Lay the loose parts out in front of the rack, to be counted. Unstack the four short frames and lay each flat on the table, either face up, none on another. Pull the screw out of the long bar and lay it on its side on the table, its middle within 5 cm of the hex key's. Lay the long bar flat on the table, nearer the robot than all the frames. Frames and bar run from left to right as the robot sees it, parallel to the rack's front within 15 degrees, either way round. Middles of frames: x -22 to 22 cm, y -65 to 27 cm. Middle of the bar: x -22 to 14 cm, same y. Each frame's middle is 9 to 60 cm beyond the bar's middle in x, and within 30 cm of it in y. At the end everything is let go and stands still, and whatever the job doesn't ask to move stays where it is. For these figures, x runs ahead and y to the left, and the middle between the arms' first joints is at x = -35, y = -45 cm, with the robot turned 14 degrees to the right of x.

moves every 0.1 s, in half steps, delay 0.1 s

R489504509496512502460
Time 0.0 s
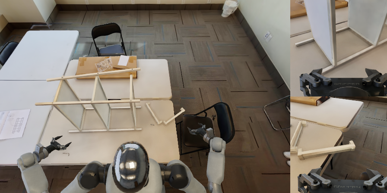C557 R606812382469561573592500539102e604775241 L347809349542559570587497450102e374761228

R480508516493524505460
R456508527492532506460
R449508535490540508477e589394500
R446526527480544507489e602386531
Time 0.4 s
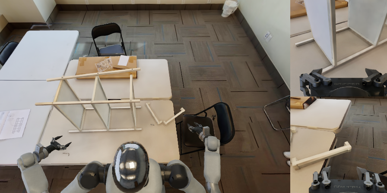C557 R603811389483562577598505517054e607773243 L347809349542559570587497450102e374761228

R436536526476548508500e572436563
R435536527476552508500e538496589
R432530530478554509500e502550607
R428522534479554511500e473584622
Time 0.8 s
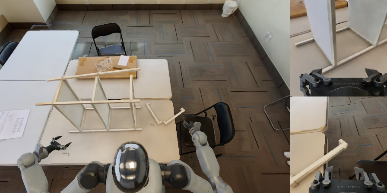C557 R595817394503571571598511485051e614769255 L347809349542559570587497450102e374761228

R425516540482554511500e450600638
R424512544483552509500e433596647
R426510546485548511500e425582648
R434508548489542512500
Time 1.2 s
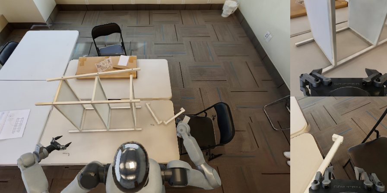C557 R585821399522579558586512451051e608781276 L347809349542559570587497450102e374761228

R447510543489542509500
R451512536489536509500e609316678
R497510524486538498500e595288671
R515510516488536495500e544338632
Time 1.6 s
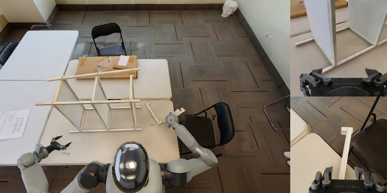C557 R570824407527586544569515429051e609770306 L347809349542559570587497450102e374761228

R516502518493528493500e513386596
R515494516497512494500
R505496507
hold
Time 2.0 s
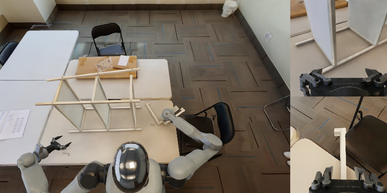C557 R572824409534586537560510420051e613753320 L347809349542559570587497450102e374761228

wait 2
R508522510500498500500
R516544520500496500500
R521558516
R518558513499498499500e497500503
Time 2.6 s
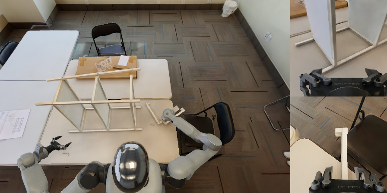C557 R575830412533586538561511421051e613754320 L347809349542559570587497450102e374761228

R510548507e499496504
R509536502
R503518503
R500508500
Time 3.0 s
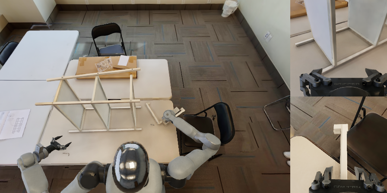C557 R576837413533586538562510422051e612754321 L347809349542559570587497450102e374761228

R500502500500500500460
R499502501501500501460e503482508
R499502501501500501461e505482507
R504496501500500497480
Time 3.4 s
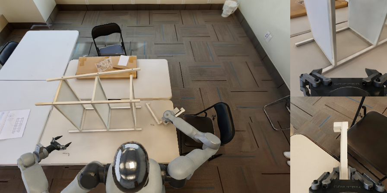C557 R575839413533587538561511422018e612753321 L347809349542559570587497450102e374761228

R501498501501500499484
R500498503500500500484
R499498501500500500484
hold
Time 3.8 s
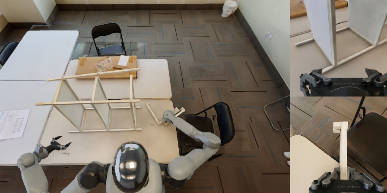C557 R576838413534586537561510422017e613752322 L347809349542559570587497450102e374761228

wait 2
R499470501
R499440501
R482436481501478501490
R465452455503456500490
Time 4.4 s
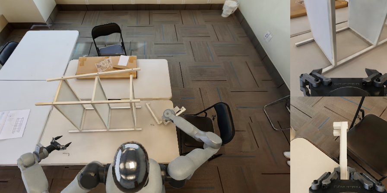C557 R575830412531586540566511425017e615749319 L347809349542559570587497450102e374761228

R457482431501448499490
R453500427499446499490
R453508424499446499490
R454504426500448500490
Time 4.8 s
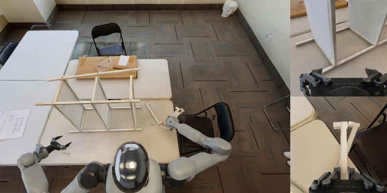C557 R566827400515585550589510456017e624742307 L347809349542559570587497450102e374761228

R455506421499448499490
R456506424499446499490
R456508424499446499490
R458506424499448499490
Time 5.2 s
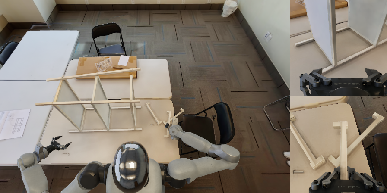C557 R556828386495585552599509495017e629736296 L347809349542559570587497450102e374761228

R457506423499448499490
R457506425499448499490
R458508427497450497490
R457506431499450499490
